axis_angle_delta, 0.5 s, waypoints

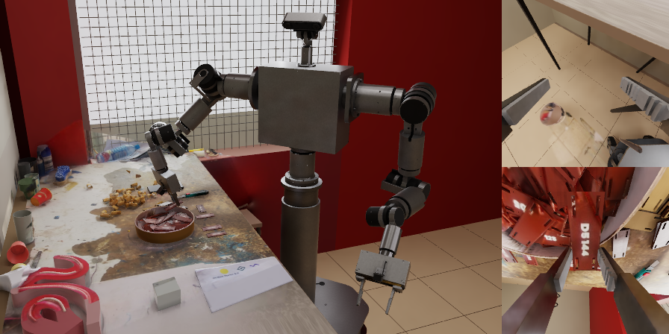R 282 -437 81, -26 16 -95, -48 -88 -2, 28. L 503 427 21, 75 -1 -66, -1 -100 0, 78. Base. Camera 1695 660 874, -83 -44 -34, -47 88 0

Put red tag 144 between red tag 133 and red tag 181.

right position: -0.6 0.2 1.7; rotation: -0.54 -0.84 0.05 7.5; gripper: 1.8
left position: 0.0 0.0 0.0
base: 0.0 0.0 0.0
